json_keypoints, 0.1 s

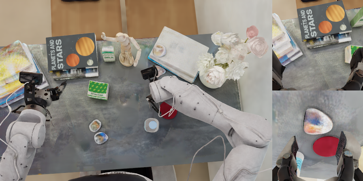R 387 -189 46, 3 1 -100, 26 -97 0, 72. L 461 244 234, 82 -12 -56, -16 -99 -3, 120. Camera 252 -68 1183, 15 -2 -99, -8 -100 1
{"right": {"points": [382.8, -189.9, 166.2, 374.6, -144.4, 46.3, 398.8, -233.5, 46.3]}, "left": {"points": [362.5, 258.3, 301.6, 449.3, 175.1, 231.8, 472.2, 313.3, 236.5]}}

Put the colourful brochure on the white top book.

{"right": {"points": [383.4, -189.8, 159.3, 375.6, -143.8, 39.3, 398.6, -234.0, 39.3]}}
